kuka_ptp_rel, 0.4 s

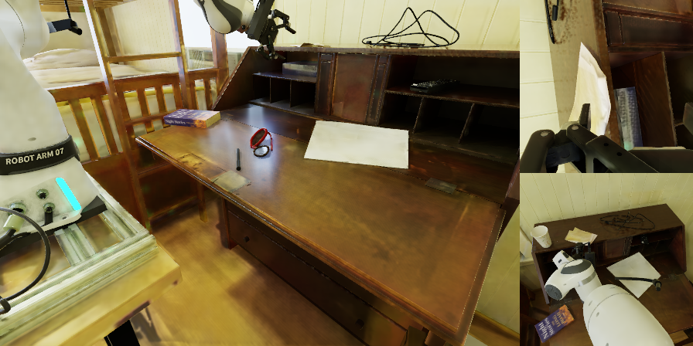R joints -33 22 39 -110 -110 145 22, 762 -18 252, 78 -40 -48, -46 15 -87, 88. Camera -37 -623 299, 63 61 -49, 68 -73 -3

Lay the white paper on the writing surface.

PTP_REL {A1 -0.59, A2 0.00, A3 0.30, A4 -0.04, A5 -1.87, A6 0.20, A7 3.36}
